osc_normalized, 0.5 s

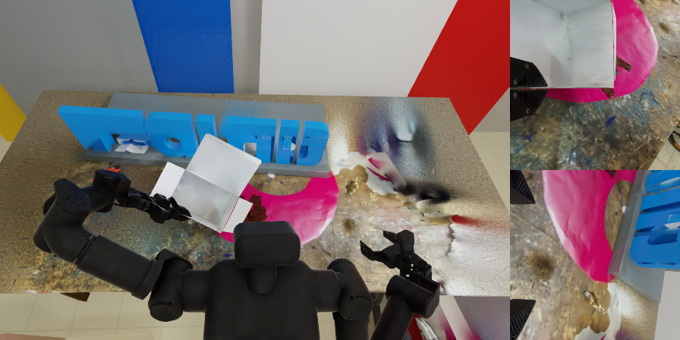R 266 -444 160, 75 31 -59, 38 -93 -1, 103. L 339 279 178, 10 -62 -78, -76 46 -46, 2. Camera -156 29 1258, 55 -2 -83, 0 -100 2

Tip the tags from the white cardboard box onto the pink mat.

[0.000, 0.000, 0.000, 0.000, 0.000, 0.000, -1.00, -0.054, 0.123, -0.078, -0.121, 0.222, 0.130, 1.00]
